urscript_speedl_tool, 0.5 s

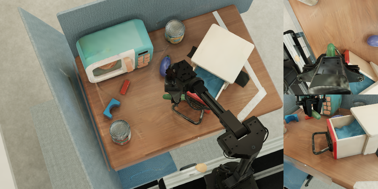R 101 1147 342, -1 97 -22, 1 22 97, 20. Camera 1266, 0 96 29, 100 0 0

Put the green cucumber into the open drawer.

speedl(in_tool([-0.061, 0.017, -0.027, 0.17, -0.04, -0.62]), a=5)
rq_move(255)
